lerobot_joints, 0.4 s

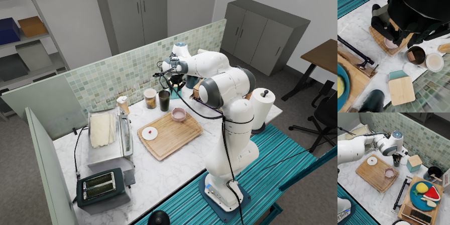R joints -12 14 -2 -108 5 123 22, 612 -127 202, 6 4 -100, 61 79 7, 33. Camera -148 445 1100, 54 -37 -76, -57 -82 0
{"j1.pos": -12.0, "j2.pos": 14.4, "j3.pos": -1.8, "j4.pos": -107.7, "j5.pos": 4.8, "j6.pos": 123.1, "j7.pos": 22.3, "grip.pos": 37}

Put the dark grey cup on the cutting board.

{"j1.pos": -10.8, "j2.pos": 22.0, "j3.pos": -1.7, "j4.pos": -97.9, "j5.pos": 3.7, "j6.pos": 119.4, "j7.pos": 25.6, "grip.pos": 36}
